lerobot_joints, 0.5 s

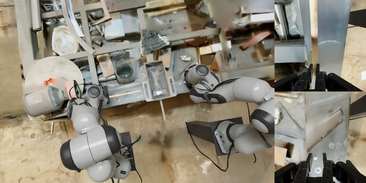R joints 20 15 8 -147 -5 161 122, 387 -181 20, -2 0 -100, -100 -2 2, 27. L joints -27 11 37 -159 28 167 69, 370 486 23, -2 22 -98, -100 -2 1, 10. Camera 230 204 1361, 11 -2 -99, -17 -99 0
{"right_j1.pos": 20.2, "right_j2.pos": 15.5, "right_j3.pos": 8.1, "right_j4.pos": -146.5, "right_j5.pos": -5.4, "right_j6.pos": 160.9, "right_j7.pos": 121.5, "right_grip.pos": 30, "left_j1.pos": -27.4, "left_j2.pos": 10.9, "left_j3.pos": 37.2, "left_j4.pos": -158.6, "left_j5.pos": 28.4, "left_j6.pos": 166.9, "left_j7.pos": 69.4, "left_grip.pos": 12}

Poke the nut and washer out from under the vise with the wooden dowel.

{"right_j1.pos": 21.5, "right_j2.pos": 16.3, "right_j3.pos": 6.8, "right_j4.pos": -146.2, "right_j5.pos": -6.7, "right_j6.pos": 162.4, "right_j7.pos": 123.4, "right_grip.pos": 30, "left_j1.pos": -26.8, "left_j2.pos": 11.4, "left_j3.pos": 36.7, "left_j4.pos": -159.4, "left_j5.pos": 27.9, "left_j6.pos": 168.9, "left_j7.pos": 69.9, "left_grip.pos": 0}
